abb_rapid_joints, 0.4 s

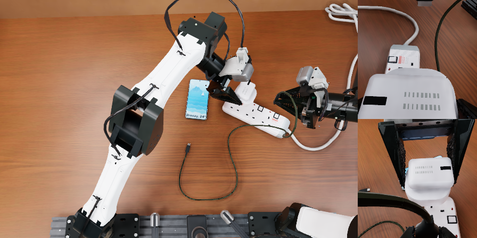R joints -21 86 62 -59 -59 -74, 303 -218 207, 38 77 -51, 86 -50 -12, 14. L joints -33 147 138 -76 60 82, 347 -143 155, -43 -74 -51, -88 48 4, 60. Camera 59 24 770, 33 2 -94, -1 -100 -2
T_ROB_R: MoveAbsJ [-21.2,86.2,62.0,-59.1,-59.1,-74.0], vmax, fine, tool0;
T_ROB_R: g_MoveTo 14.3;
T_ROB_L: MoveAbsJ [-33.4,146.9,137.5,-76.4,59.6,82.1], vmax, fine, tool0;
T_ROB_L: g_MoveTo 60.0;

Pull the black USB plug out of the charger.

T_ROB_R: MoveAbsJ [-9.4,80.6,54.9,-53.9,-34.9,-72.3], vmax, fine, tool0;
T_ROB_R: g_MoveTo 0.0;
T_ROB_L: MoveAbsJ [-31.7,147.4,142.0,-84.7,33.2,87.5], vmax, fine, tool0;
T_ROB_L: g_MoveTo 19.0;
